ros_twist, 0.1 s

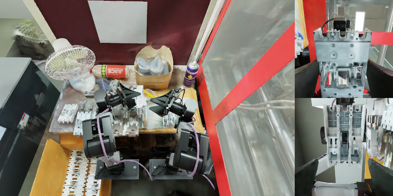R 280 -36 210, 48 88 0, -2 1 -100, 86. L 319 38 207, 44 -90 0, 4 2 100, 73. Camera -81 9 921, 49 -2 -87, 0 -100 2

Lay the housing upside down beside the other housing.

right_twist: {linear: {x: -0.002, y: 0.091, z: -0.006}, angular: {x: 0.01, y: 0.10, z: 0.09}}
right_gripper: {position: 0.087}
left_twist: {linear: {x: 0.000, y: 0.000, z: 0.000}, angular: {x: 0.00, y: 0.00, z: 0.00}}
left_gripper: {position: 0.032}
